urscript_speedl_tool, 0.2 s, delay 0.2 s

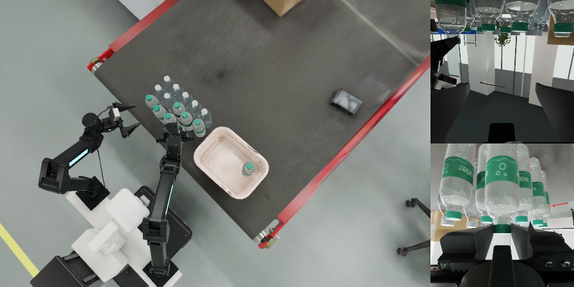R -176 1263 366, -3 53 85, -100 3 -5, 27. L -354 1219 415, 93 6 36, -36 2 93, 83. Camera 1488, 0 97 23, 100 0 0

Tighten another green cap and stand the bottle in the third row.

speedl(in_tool([0.018, 0.000, 0.010, 0.00, 0.00, 0.00]), a=5) # right
rq_move(255) # right
speedl(in_tool([0.000, 0.000, 0.000, 0.00, 0.00, 0.00]), a=5) # left
rq_move(0) # left
